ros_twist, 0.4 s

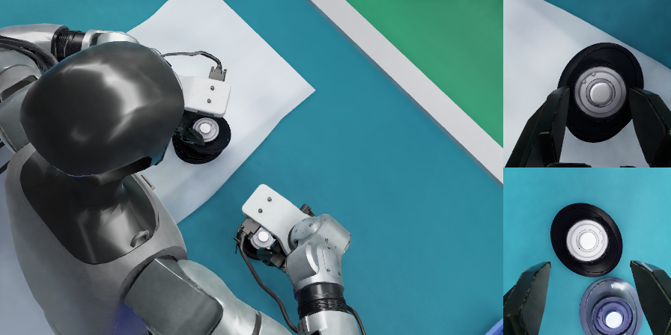R 189 -83 55, -8 43 -90, 98 20 1, 58. L 211 116 72, 28 -37 -88, -79 -61 0, 44. Camera -51 -319 1230, 22 27 -94, 78 -63 0

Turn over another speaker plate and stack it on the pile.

right_twist: {linear: {x: 0.000, y: 0.000, z: 0.000}, angular: {x: 0.00, y: 0.00, z: 0.00}}
right_gripper: {position: 0.057}
left_twist: {linear: {x: -0.009, y: 0.012, z: -0.006}, angular: {x: 0.00, y: 0.00, z: 0.00}}
left_gripper: {position: 0.028}
